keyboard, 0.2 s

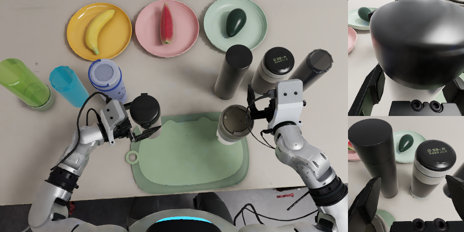R 219 729 275, -8 39 92, 99 -4 11, 82. L -56 813 229, 89 21 40, 41 -1 -91, 65. Camera 939, 0 96 27, 100 0 0

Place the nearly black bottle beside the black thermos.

R> d15 r2 s2 k2 e2 j3 L> r2 x41
